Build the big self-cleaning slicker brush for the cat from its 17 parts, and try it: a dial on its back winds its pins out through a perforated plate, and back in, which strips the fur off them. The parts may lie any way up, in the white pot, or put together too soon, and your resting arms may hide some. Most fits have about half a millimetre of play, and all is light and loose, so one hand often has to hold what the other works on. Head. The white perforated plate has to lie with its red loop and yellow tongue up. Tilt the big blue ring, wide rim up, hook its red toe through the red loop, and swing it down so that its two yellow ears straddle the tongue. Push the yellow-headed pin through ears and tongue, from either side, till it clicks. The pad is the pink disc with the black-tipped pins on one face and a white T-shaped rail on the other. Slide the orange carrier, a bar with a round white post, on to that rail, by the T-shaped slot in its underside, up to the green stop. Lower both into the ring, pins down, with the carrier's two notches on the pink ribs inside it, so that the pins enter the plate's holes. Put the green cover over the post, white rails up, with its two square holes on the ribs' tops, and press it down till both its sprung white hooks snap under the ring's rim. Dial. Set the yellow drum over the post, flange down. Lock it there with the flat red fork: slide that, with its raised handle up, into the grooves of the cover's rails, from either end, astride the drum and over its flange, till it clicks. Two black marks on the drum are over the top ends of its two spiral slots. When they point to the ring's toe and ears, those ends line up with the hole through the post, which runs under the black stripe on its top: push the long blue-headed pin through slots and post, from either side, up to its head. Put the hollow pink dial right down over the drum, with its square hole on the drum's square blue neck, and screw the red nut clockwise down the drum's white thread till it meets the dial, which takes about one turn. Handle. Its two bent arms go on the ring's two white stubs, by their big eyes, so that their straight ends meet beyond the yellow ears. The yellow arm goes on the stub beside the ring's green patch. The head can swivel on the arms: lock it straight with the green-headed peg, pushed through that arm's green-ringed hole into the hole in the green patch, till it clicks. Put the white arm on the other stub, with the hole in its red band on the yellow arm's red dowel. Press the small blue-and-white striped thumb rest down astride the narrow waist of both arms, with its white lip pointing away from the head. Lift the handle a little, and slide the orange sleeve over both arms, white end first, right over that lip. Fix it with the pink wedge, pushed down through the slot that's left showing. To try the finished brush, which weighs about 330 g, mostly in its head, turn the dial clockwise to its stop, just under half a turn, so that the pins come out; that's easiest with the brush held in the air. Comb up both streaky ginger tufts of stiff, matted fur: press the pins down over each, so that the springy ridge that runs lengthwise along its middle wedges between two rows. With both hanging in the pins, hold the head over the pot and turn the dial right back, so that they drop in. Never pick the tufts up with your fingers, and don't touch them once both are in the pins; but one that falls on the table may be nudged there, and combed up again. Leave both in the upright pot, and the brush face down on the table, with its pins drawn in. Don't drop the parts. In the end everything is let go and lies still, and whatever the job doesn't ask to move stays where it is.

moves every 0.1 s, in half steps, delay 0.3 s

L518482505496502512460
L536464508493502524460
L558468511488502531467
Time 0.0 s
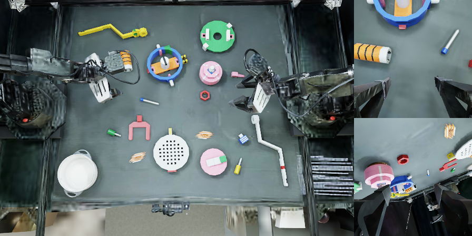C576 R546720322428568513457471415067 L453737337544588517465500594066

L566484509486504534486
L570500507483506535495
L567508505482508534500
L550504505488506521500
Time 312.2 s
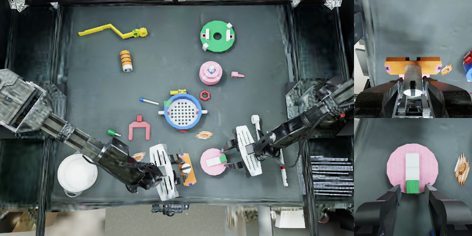C576 R541742274454588488475500597035 L510728265551585514528499404029

R513522506505500493500
R510520507505500493500
R510520507503500495500
R508520506502500494500
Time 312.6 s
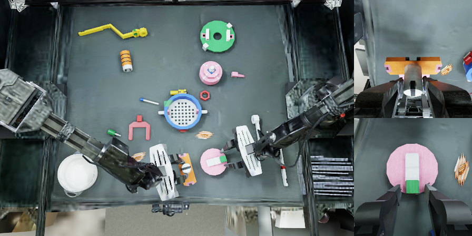C576 R541742273453588488475500597035 L510728265551585514528499404029

R510520507502502494500
R510520507502502494500
R510522507503500495500
R510520507503500495500
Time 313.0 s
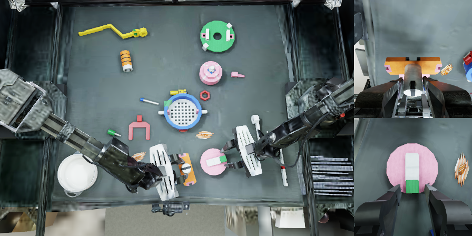C576 R541742274454588488475500597035 L510728265551585514528499404029

R510520507505500493500
R512522508505500493500
R511520505503500495500
R510520507503500495500
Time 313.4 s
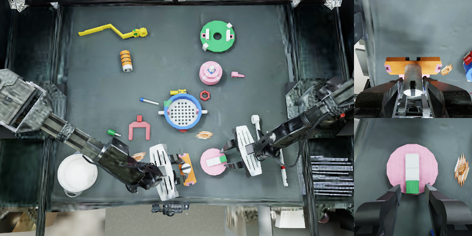C576 R541742273453588488475500597035 L510728265551585514528499404029

R511520505502500494500
R511520505503500495500
R512522508505500493500
R512522508505500493500
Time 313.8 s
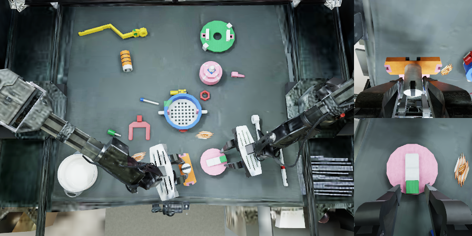C576 R541742274453588488475500597035 L510728265551585514528499404029

R512522508505500493500
R510520507505500493500
R510520507505500493500
R509518504
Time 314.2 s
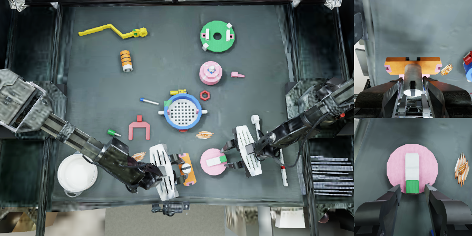C576 R541742274453588488475500597035 L510728265551585514528499404029

R510522507503500495500
R510520507503500495500
R510520507502500494500
R511522505502500494500
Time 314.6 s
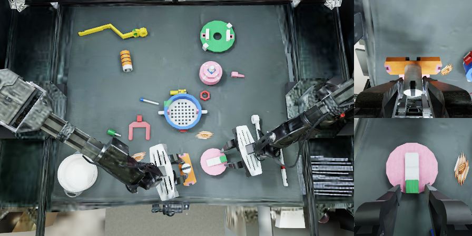C576 R541742274454588488475500597035 L510728265551585514528499404029

R511520505503500495500
R510520507503500495500
R512520508505500493500
R510522507503502492500
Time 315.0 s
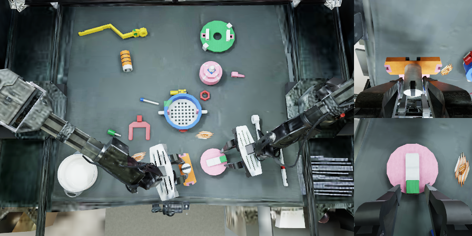C576 R541742273453588488475500597035 L510728265551585514528499404029

R511522505505500493500
R511520505503500495500
R508520506503500495465
R508518506503500495465
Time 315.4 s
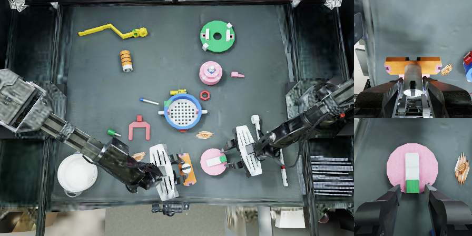C576 R541742274454588488475500597035 L510728265551585514528499404029

R511522505505500493479
R508520506503500495482
R509520504503500495482
R511520505503500495482
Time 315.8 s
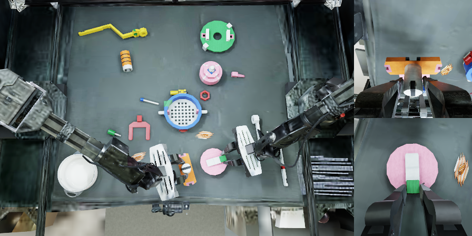C576 R541742274453588488475500597019 L510728265551585514528499404029

R511522505503500492490
R513522506503500492490
R511520505503500495490
R510522507503500495490
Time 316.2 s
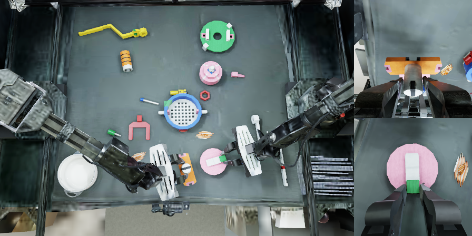C576 R541742274453588488475500597019 L510728265551585514528499404029

R510522507503500495490
R512522508505500493490
R513522506505500493490
R513522506503500492490
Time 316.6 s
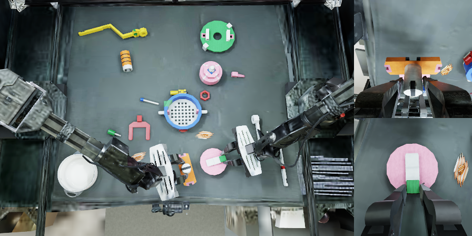C576 R541742274453587488475500597019 L510728265551585514528499404029

R511522505503500492490
R511522505505500493490
R510522507503500495490
R510522507503500495490
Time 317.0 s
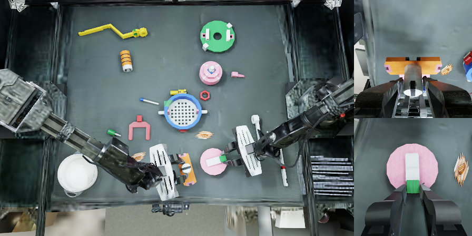C576 R541742274454588488475500597019 L510728265551585514528499404029

R511520505503500495490
R513522506505500493490
R513522506505500493490
R513522506503500492490
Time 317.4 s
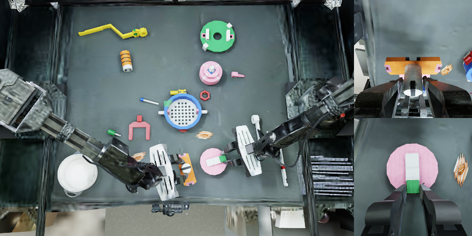C576 R541742274453588488475500597019 L510728265551585514528499404029

R513522506505498493490
R510522507503500495490
R508520506503500495490
R513522506505500493490
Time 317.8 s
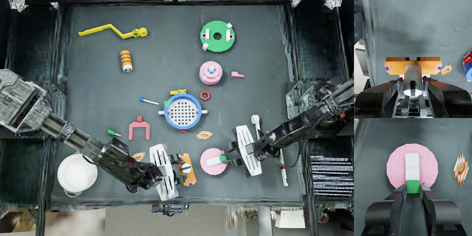C576 R541742274454588488476500597019 L510728265551585514528499404029

R513522506503500492490
R510522507503500495490
R511522505503500495490
R511522505503498495490
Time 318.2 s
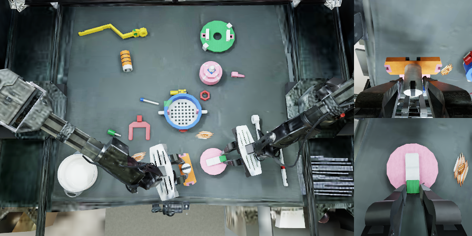C576 R541742274454588488476500597019 L510728265551585514528499404029

R513522506503500492490
R513522506503500492490
R513524509505500493490
R512522508505500493490
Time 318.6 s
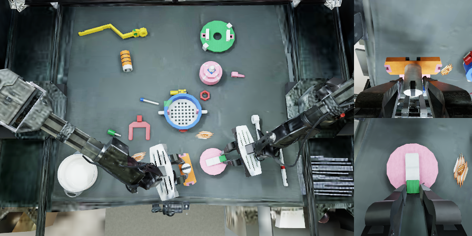C576 R541742274453587488475500597019 L510728265551585514528499404029

R510522507505500493490
R511522505503498495490 L512506501
R513522506505500493490 L524510500501500503490
R511522505505500493490 L533512501502500504490
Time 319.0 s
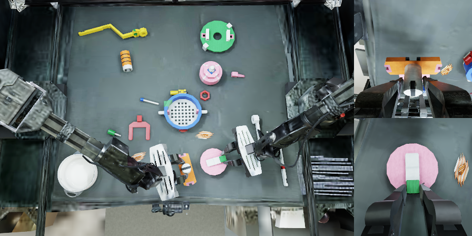C576 R541742274454588488476500597019 L510728265551585514528499404029

R513524506505500493490 L538510505
R510522507503500495490 L530504506
R511520505503500495490 L526502508
R510522507505500493490 L525502505502502501490
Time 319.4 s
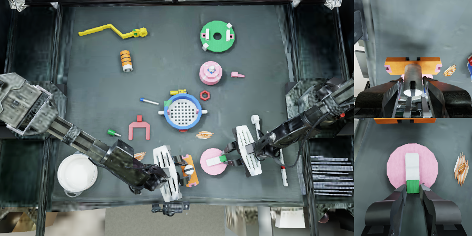C576 R541742274453588488476500597019 L514731264549586514527501404029

R513522506503500492490 L522500503
R511522505502500494490 L520500509
R511522505502500494490 L521498505
R511522505505500493490 L520498506
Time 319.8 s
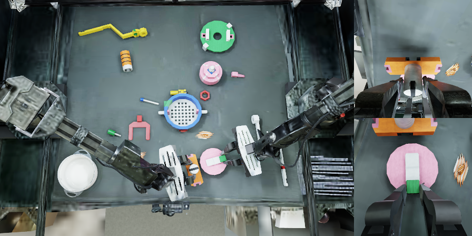C576 R541742274453588488476500597019 L517732265548587515527502404029

R512522508505500493490 L520498506
R512522508505500493490 L518500505
R512522508505500493490 L519500508
R510522507503500495490 L515498506
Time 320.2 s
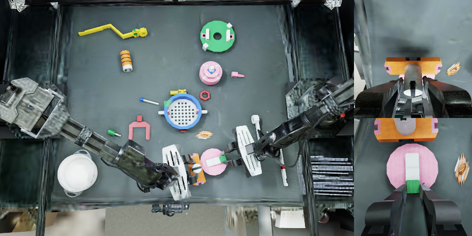C576 R541742274453588488476500597019 L519733265548587515527502404029

R511522505503500495490 L513494506
R511522505505498493490 L511492502
R513522506505498493490 L509492504
R513522506505500493490 L508492503
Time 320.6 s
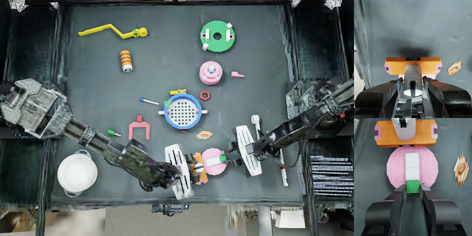C576 R541742274453587488476500597019 L520734266548587515527502404029

R511522505503500495490 L508494503
R511522505502500494490 L508494506
R512522508503500492490 L508494503
R514524507503500492490 L508494503
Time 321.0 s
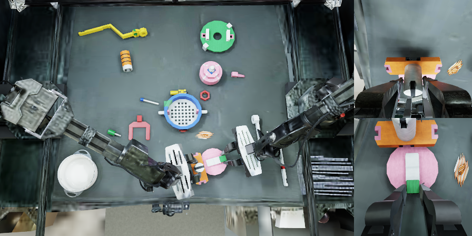C576 R541742274453588488475500597019 L520734266548587515527502404029

R512524508505500493490 L507494505
R510522507505500493490 L508494503
R512522508505502493490 L507494505
R510520507503502495490 L508494506
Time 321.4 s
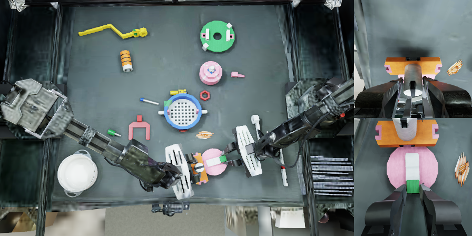C576 R541742273453588488475500597019 L520734266548587515527502404029

R508520506 L507494505
R510522507503500495490 L508494503
R511522505503498495490 L509494504
R511522505503500492490 L508494503
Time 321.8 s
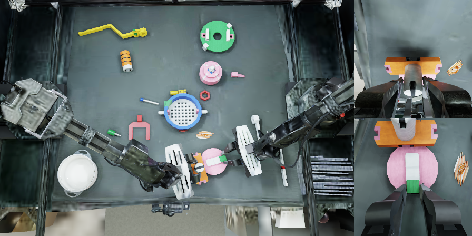C576 R541742274453588488476500597019 L520734266548587515527502404029

R514524507503500492490 L508494503
R513522506505500493490 L508494503
R510522507503500495490 L505496503
R510522507505500493490 L503498502
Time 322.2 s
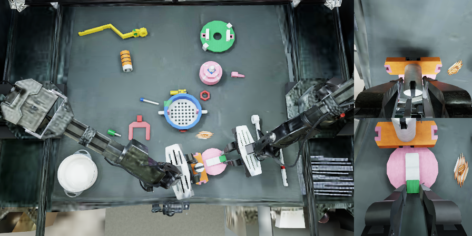C576 R541742274453588488475500597019 L521733266548587515527502404029

R512522508503500492490 L503498502
R513522506503500492490 L503496499
R510520507503502495490 L504496501
R510522507503502495490 L503498502
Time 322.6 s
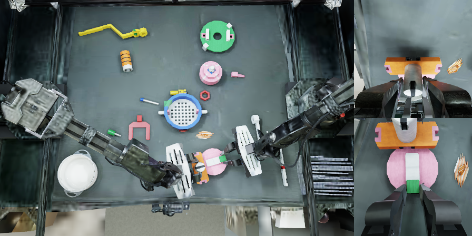C576 R541742273454588488475500597019 L521733266548587515527502404029

R510520507503500495490 L503498502
R511522505505500493490
R512522508505500493490
R511522505503500495490 L503498502
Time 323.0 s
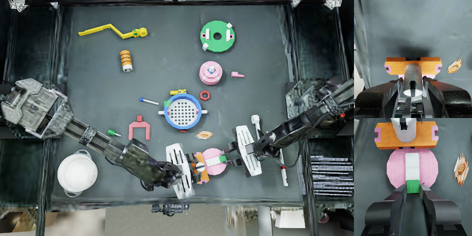C576 R541742274453588488476500597019 L521733266548587515527502404029

R511522505503498495490 L504500508499500497490
R513522506505498493490 L503500509
R513522506503500492490 L500500510497500498490
R513524506505500493490 L496506512
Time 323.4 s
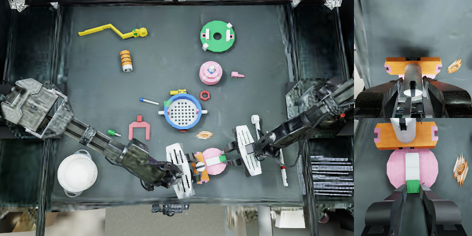C576 R541742274453587488476500597019 L522733266548586515527502404029

R512524508505500493490 L498502513497500498490
R513522506505500493490 L494500508
R513522506503500492490 L495494504
R512522508505500493490 L495492504
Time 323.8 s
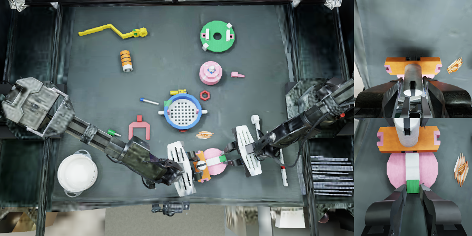C576 R541742274453588488476500597019 L522734268549586514527500404029

R511522505503500495490 L495492504
R511522505503498495490 L496492502
R511522505505498493490 L496492502
R511522505505498493490 L495494504
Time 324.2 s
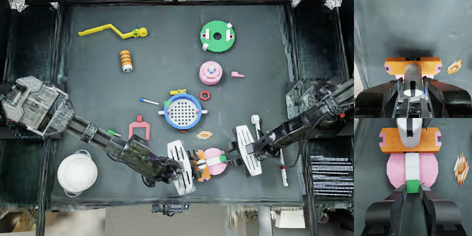C576 R541742274453588488476500597019 L522735268550586513526500404029

R511522505503500495490 L496492502
R512522508503500495490 L496492502
R511522505503500492490 L496492502
R511522505503500492490 L496492502
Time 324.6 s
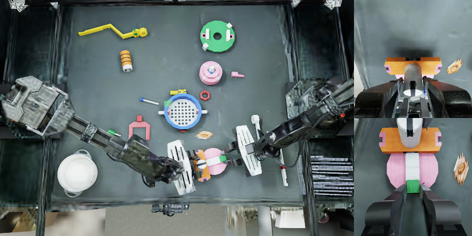C576 R541742274453588489476500597019 L522735268550586513526500404029

R511522505505500493490 L494494501
R510522507503500495490 L496492502
R511522505503500495490 L499492502
R511522505505500493490 L498492499
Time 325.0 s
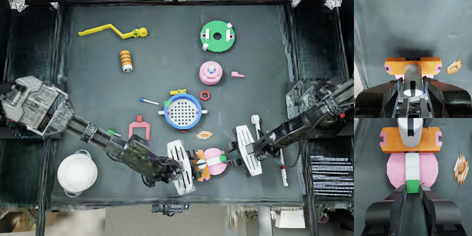C576 R541742274454588488475500597019 L522735268549586513526500404029

R513524506505500493490 L499494502
R511522505502500494490 L500494500
R511522505502498494490 L498492499
R511522505503500492490 L500492500
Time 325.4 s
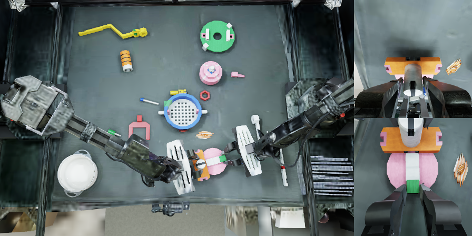C576 R541742274453588489476500597019 L522734268549586513526500404029

R513522506505500493490 L500492500
R512522508505500493490 L500492500
R510520507503500495490 L500492500
R510522507503502495490 L500494500
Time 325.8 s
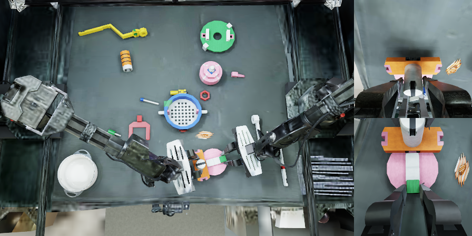C576 R541742273454588488475500597019 L522734268549586513526500404029

R511522505505500493490 L500492500
R512522508505500493490 L498494499
R511522505505500493490 L499494502
R511522505503500495490 L500494500
